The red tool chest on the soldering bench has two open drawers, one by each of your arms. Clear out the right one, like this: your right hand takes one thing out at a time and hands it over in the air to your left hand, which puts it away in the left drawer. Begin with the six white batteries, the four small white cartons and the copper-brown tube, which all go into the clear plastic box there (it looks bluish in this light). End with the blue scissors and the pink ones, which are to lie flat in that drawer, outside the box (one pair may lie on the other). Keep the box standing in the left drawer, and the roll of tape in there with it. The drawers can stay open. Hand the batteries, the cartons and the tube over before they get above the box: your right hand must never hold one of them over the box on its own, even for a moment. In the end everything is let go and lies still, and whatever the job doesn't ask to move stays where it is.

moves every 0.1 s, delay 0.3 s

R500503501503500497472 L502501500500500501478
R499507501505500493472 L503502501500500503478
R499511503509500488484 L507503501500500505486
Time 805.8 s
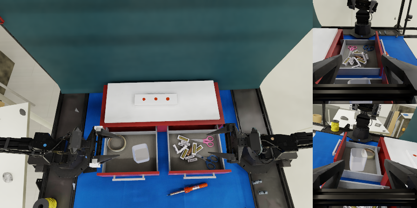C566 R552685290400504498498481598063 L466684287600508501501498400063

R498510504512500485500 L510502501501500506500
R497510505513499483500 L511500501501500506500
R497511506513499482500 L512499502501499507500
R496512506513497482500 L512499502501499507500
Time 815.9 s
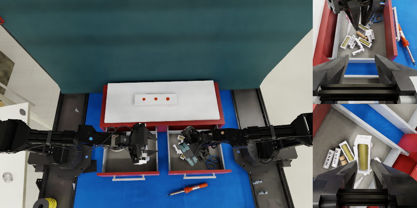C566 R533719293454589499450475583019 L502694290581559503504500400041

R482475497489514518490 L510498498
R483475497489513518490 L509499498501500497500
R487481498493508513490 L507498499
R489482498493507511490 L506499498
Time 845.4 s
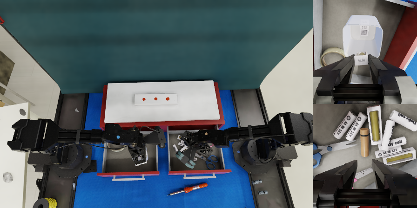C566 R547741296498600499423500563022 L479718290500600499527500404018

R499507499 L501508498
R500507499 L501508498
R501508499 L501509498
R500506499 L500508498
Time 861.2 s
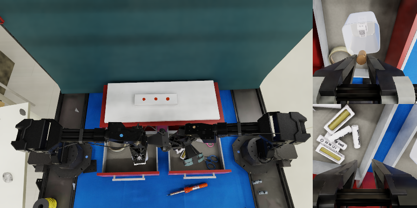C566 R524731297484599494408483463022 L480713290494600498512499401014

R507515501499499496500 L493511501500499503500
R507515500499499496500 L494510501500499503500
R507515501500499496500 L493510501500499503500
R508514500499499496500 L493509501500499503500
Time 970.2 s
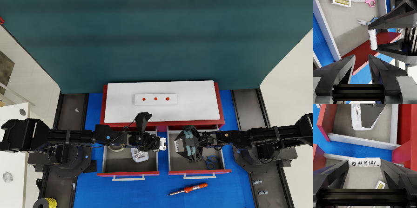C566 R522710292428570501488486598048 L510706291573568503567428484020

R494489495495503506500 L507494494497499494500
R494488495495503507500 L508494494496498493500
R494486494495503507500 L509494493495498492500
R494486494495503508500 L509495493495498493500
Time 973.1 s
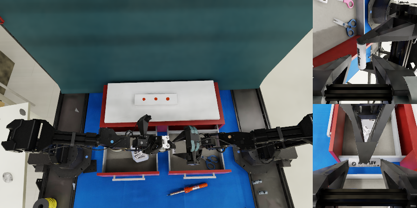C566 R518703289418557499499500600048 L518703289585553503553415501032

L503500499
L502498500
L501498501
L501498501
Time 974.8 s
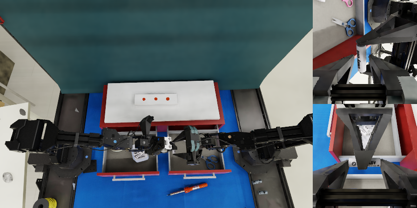C566 R518703289418557499499500600048 L521704289585552502552415501018

hold
hold
hold
hold
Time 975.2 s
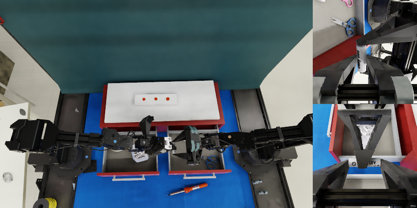C566 R518703289418557499499500600048 L521704289585552502552415501012

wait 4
R499499500500500500514
R499500501500500500509
hold
hold
hold
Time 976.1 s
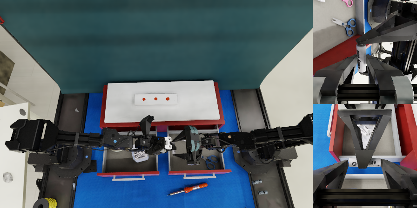C566 R518703289418557499499500600055 L521704289585552502552415500012

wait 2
R502501500 L494499499
R504503500 L489496499502501501500
R510506502500502500500 L481498500508505504500
R516510504500503499500 L475505500513508508500
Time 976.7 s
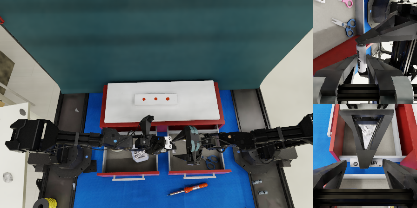C566 R518703289418557499498500600057 L521704289585552502552415500012

R522513508501504497500 L474509500516511510500
R525515512501505496500 L474511500516511511500
R527517514501506495500 L474512501516511511500
R527519516500507495500 L475512501516512511500
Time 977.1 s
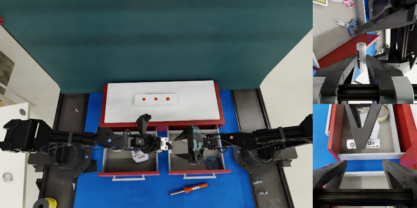C566 R521704290418557501502501600057 L515701289584555502555417488012

R527520517500508494500 L475512501516513511500
R527521518500508494500 L475513501515513511500
R526523518500508493500 L475513501514513511500
R525524517499508493500 L475514501514513512500
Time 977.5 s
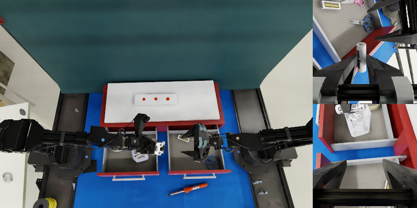C566 R529708294420560506509501600057 L508702289577564502560429463012

R523527516498507492500 L476514502513513513500
R522529516498507492500 L476514502513514513500
R518532514498506491500 L477513502512514513500
R515535513497505491500 L477513502511514513500
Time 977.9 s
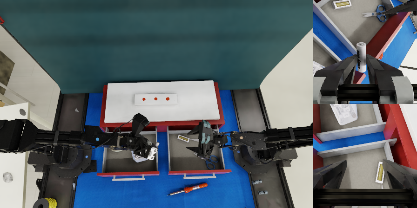C566 R536713300425565513518501598057 L500704289570572502559444441012

R513538511496504491500 L478514502510513514500
R512538510496503492500 L479513502509513515500
R510537507496502493500 L482512502508513516500
R508537504496501495500 L483511502507513516500
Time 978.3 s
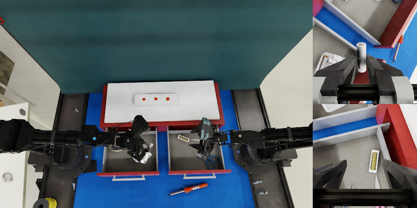C566 R540722304431570516524502597057 L492707289559581502553463424012

R506533502497501497500 L485514502506512518500
R507531501499502497500 L487516501505512520500
R506522501499500497500 L489518501504510521500
R507515501499501497500 L493514501502505515500
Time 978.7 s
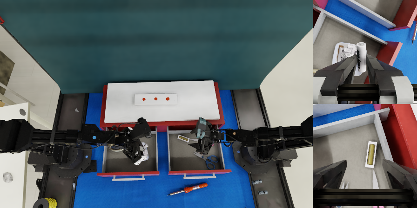C566 R542731306434574514525504597057 L486709290544590501543480412012

R507510500499501497500 L496510501501502508500
R507509501 L499506500500500503500
R507509501 L500506500
R507509501 L500506500
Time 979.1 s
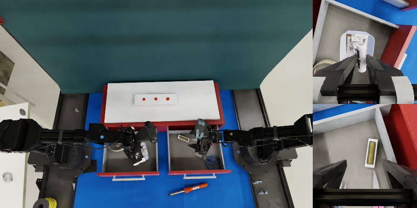C566 R541736306434574513524505597057 L482712290527596501536491407012

R506506500 L500506500
R504505500 L499504500
R504505501 L499502500
R503504501 L500501501
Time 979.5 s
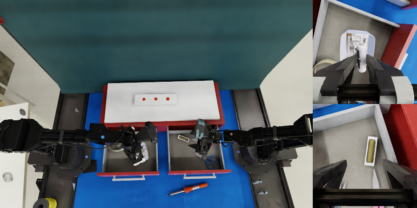C566 R542737306435575513525505597057 L482713290526597501536491407012

R503503501
R503503501
R503503501
R502503501
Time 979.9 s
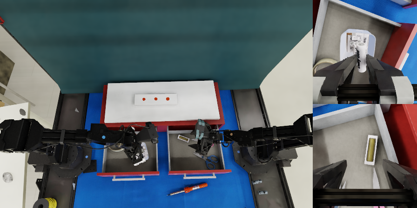C566 R543737306436575513525505597057 L482714290525597501536491407012

R501502501
R501502501
R501501502
R501501502
R501499499500499497477 L499501500500501503500
R501497495499498495477 L498503500500502505500
R498496496500502491487 L496505500500503508500
R495493498502505489500 L495507500501505510500
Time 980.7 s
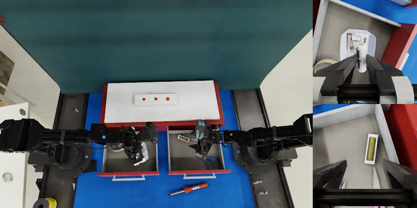C566 R543738306437576513524504597052 L482714290525597501536491407012

R492494500506505487500 L495507500501506511500
R493497501509504485500 L495507500500506512500
R493498502509504485500 L495511500500505512500
R493498502508504486500 L495514501500505512500
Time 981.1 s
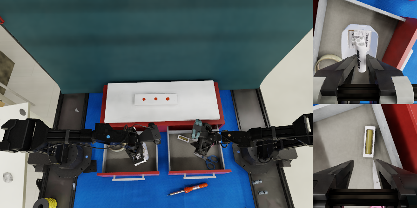C566 R545739306448584516532502595034 L481715290515599500534495406012

R493497501505502491500 L496510500500504508500
R493496499504501495500 L497509499500502504500
R493495498504501497500 L498509499
R493494497504500497500 L498510500
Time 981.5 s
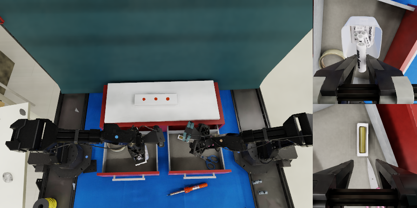C566 R544740308466590527537486592034 L479719290501600499529499404012

R493494497504500498500 L498511499
R493494498504500498500 L496513499
R493494498504500498500 L495513499
R494494498503500498500 L495511499
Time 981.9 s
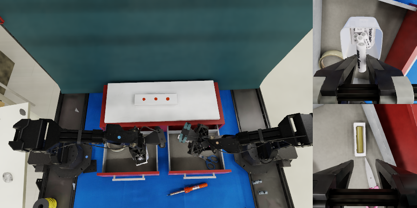C566 R544740308473591532539480590034 L480721290501600499528499404012

R493494497 L495509499
R493494497 L495506499
R493494497 L495505499
R494494496501498502500 L495504499
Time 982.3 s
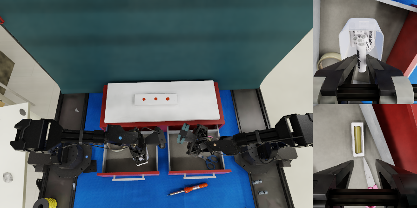C566 R544740308477591535539475589034 L480724290501600499528499404012

R494494496501498502500 L495505499
R495495497 L496503499
R496496499 L497502499
R498497499
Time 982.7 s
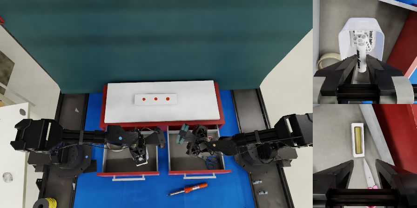C566 R544740308477591536539475589034 L480725290500600499528499404012

R499498500
R500498500
R499498500
R500501499498499501500 L500502499
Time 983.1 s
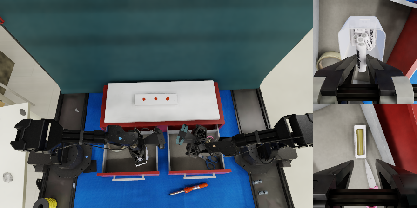C566 R543739308476590536538475589034 L479725290499600499528500404012

R500504499496497502500 L501505499
R501505499495497501500 L501506499
R503507501496498500500 L501507498
R505510501497499500500 L501507498
R506511501 L501507498
R506512501498500499500 L501508498
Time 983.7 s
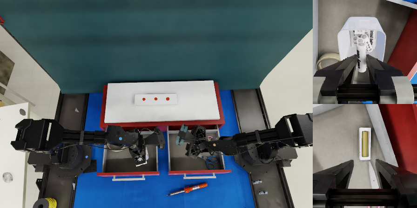C566 R541739306473591532536479591034 L479726290499600499528500404012

R506514502498500498500 L501508498
R506514503498500498500 L501507498
R507516503498500498500 L500507498
R506516503497500498500 L500508498
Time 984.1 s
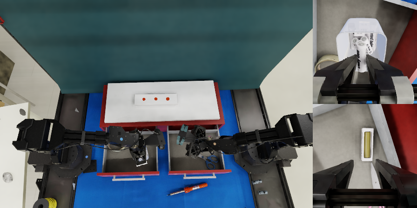C566 R541740306470591529535482592034 L479729290499600499528500404012

R506515503498500497500 L500508498
R506515504498500497500 L501507498
R506516503498500497500 L500508498
R506515504498501498500 L500507498
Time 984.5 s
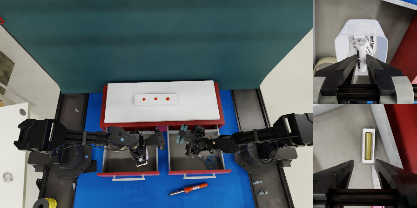C566 R541743306470591527534484593034 L479731290499600499528500404012

R506513504503503497500 L500508498
R507511504509505495500 L500509498
R507510502510504494500 L500508498
R504507500506500496500 L500507498
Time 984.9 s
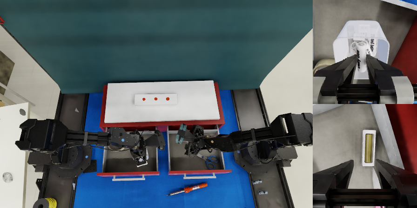C566 R540745307470592526535485593034 L479733290499600499528500404012

R502505501503499498500 L500508499
R503504502 L500507498
R503505501 L500505498
R504505501 L499504498
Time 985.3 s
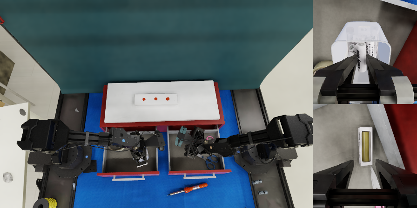C566 R541747308473590535538476590034 L479736290499600500528500404012

R504504501 L499503498
R500500500500500500500 L500500500
hold
hold
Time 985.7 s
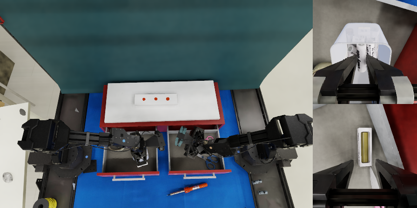C566 R541747308474590536537475589034 L479736290500600500528500404012

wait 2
R500500500494498501500
R500500499488495503500
R501501502490498503500
R503501502495501503500
R503500501504503500500
R502498502511505498500
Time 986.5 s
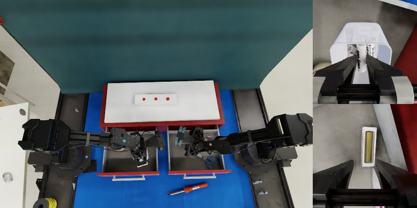C566 R541748307472592528533482593034 L479737290499600499528500404012

R502498500510502498500
R499499499506499499500
R498499500
hold
